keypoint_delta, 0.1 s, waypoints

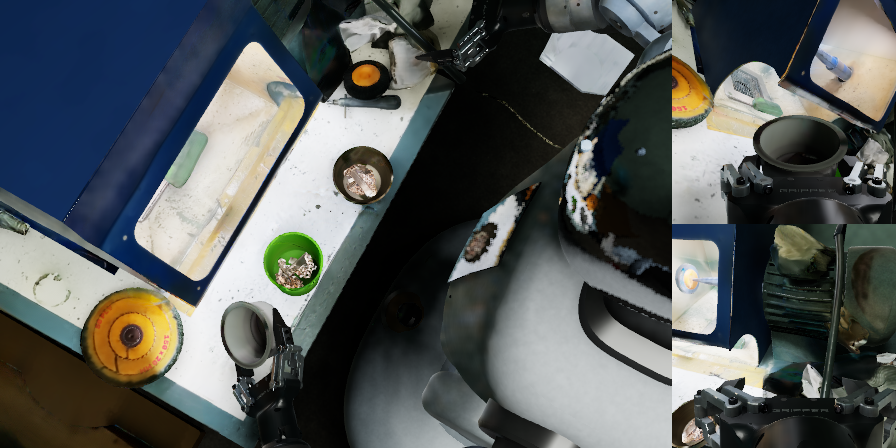R 117 994 525, -81 57 16, 21 3 98, 103. L -106 1093 124, -23 32 92, 63 -68 39, 80. Camera 1197, 0 97 24, 100 0 0

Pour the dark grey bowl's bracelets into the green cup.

L496524493474547480505464509
